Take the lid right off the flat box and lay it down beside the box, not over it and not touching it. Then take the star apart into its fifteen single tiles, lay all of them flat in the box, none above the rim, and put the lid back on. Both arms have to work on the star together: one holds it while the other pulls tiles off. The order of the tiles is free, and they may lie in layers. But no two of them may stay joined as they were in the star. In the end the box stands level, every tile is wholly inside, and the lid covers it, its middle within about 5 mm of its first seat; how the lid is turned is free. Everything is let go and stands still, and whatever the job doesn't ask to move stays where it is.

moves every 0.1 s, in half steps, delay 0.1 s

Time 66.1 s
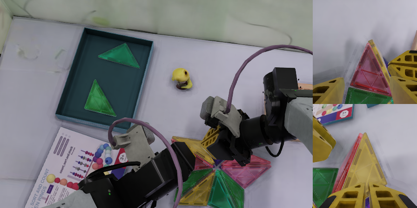C569 R524695302424564496524534591003 L510691294542573554569436534050

L499492504
L501494504
L502494502
L502494502
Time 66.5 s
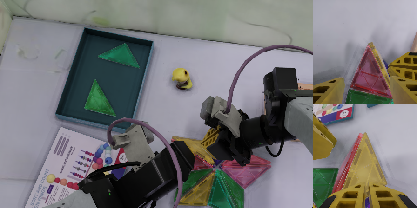C569 R524695302424564496524534591003 L509691295541573555569436533050

L502494502
L502494502
L502494502
L502494502
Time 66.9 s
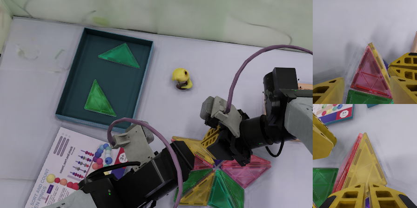C569 R524695302424564496524534591003 L509691295541573555569436533050

L502494502
L502496500
hold
hold
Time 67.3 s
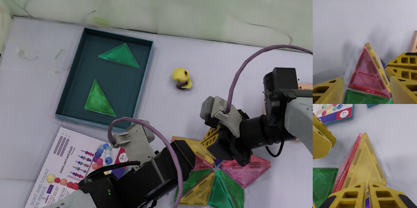C569 R524695302424564496524534591003 L510690295542572555569435533050

hold
L495508507500500498500
L492516514499502496500
L494516511
L496524509
L500530502
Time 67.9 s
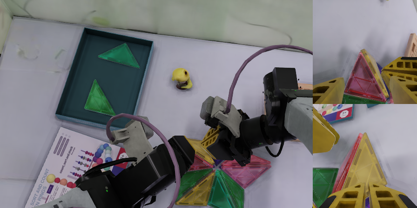C569 R524695302424564496524534591003 L510689297544570557567433532050

L505536503496504503500
L503536504494504503500
L503534506
L503526506
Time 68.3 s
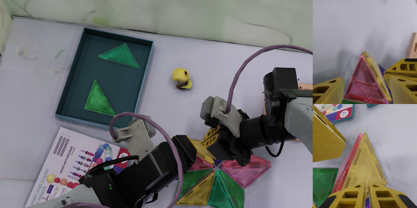C569 R524695302424564496524534591003 L511692298544571556568433531050

L507520503
L509516502
L507512503
L507510503
